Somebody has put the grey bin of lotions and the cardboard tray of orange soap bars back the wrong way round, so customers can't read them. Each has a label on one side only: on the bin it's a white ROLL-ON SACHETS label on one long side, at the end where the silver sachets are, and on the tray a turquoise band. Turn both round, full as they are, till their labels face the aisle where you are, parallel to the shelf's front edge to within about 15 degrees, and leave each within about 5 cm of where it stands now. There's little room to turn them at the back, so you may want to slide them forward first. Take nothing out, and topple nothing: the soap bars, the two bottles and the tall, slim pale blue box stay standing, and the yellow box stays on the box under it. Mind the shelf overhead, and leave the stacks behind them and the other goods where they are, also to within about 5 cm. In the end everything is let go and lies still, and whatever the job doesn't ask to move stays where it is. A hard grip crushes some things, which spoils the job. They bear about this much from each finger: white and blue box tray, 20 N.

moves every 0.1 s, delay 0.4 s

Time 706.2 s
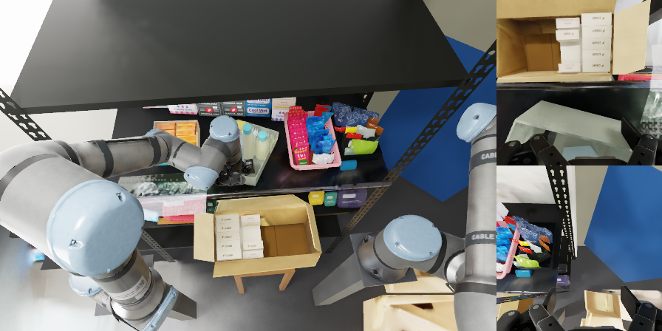C560 R648664380497587548599498511087 L479734374501600507400501496087

L474497515500527500490
L478497516500527500492
L482497518500527500495
L485497519500527500493
L487497520500527500500
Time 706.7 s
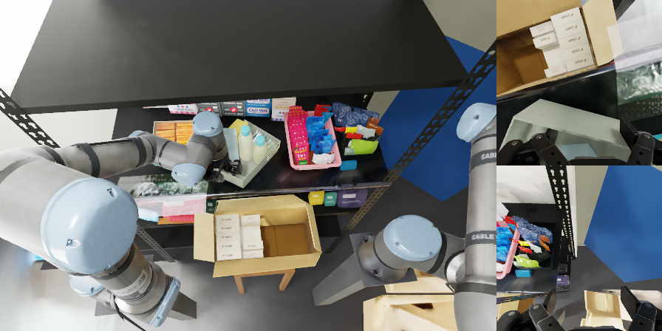C560 R648664380497587548599498511087 L469733377503600506403502522083

L489498522500528500500
L490498522500528500500
L491499523500528500500
L491499524500527500500
L492499525500527500500
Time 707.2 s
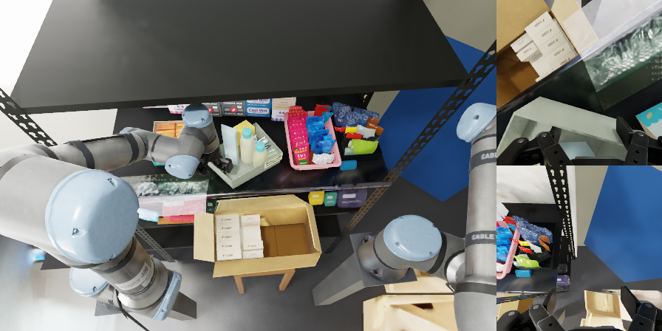C560 R648664380497587548599498511087 L464732382505600505413502549076

L493499525499527500500
L495499521499521500500
L497499516499514500500
L498498509500502500500
L499497504500491500500
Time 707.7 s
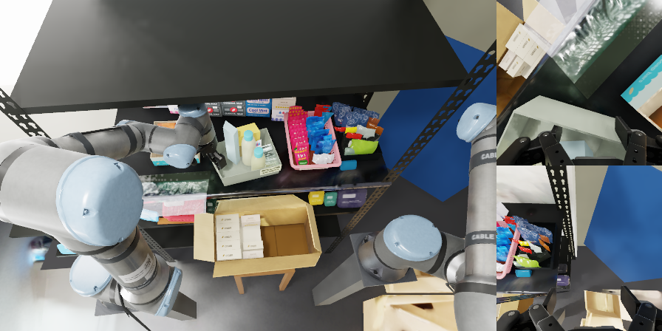C560 R648664380497587548599498511087 L461731389506600504431502572074

L499491499505488500500
L499485497509488500500
L499476494517492501500
L499469491524495501500
L500469488525500502500
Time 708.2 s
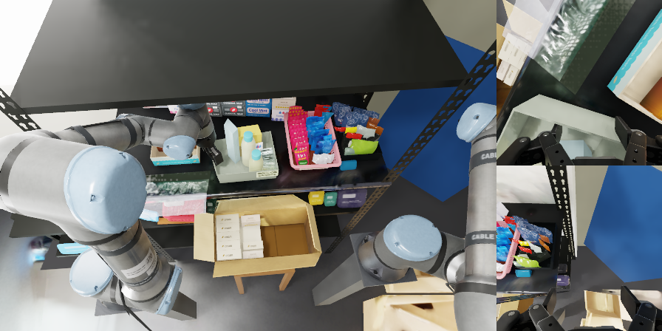C560 R648664380497587548599498511087 L460731394507600502439502579074

L501470486524504503500
L506478480518514506500
L510486474512522510500
L514493466508531514505
L518497460505539518505
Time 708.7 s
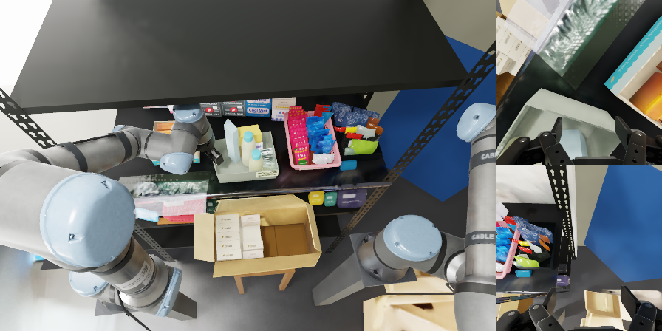C560 R648664380497587548599498511087 L460724392506598520433488574074

L520499456504544520507
L522500453503547522507
L523501452503549522506
L523502451502549523500
L524502452502549523505
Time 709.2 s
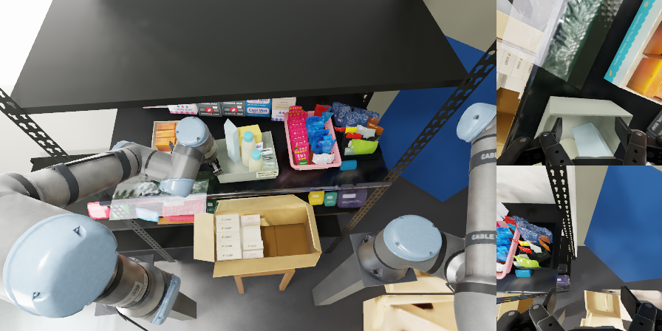C560 R648664380497587548599498511087 L463720383502595532456472585075

L524502454502549523500
L526502459502550523500
L527502464502550523500
L529502473503550523500
L531503480503550523500
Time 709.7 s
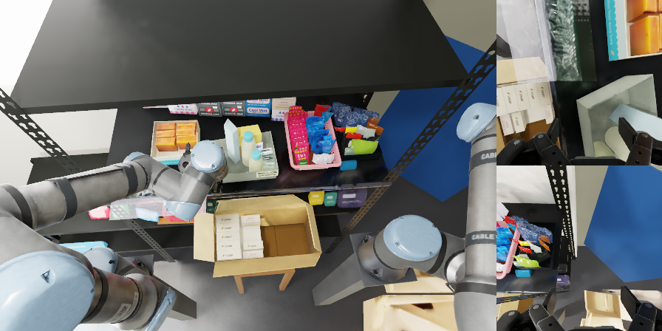C560 R648664380497587548599498511087 L470720369498594535510465593082

L534502491503550523500
L536502499503550523500
L538503507502549523500
L539503513502549523500
L536503514502544520500
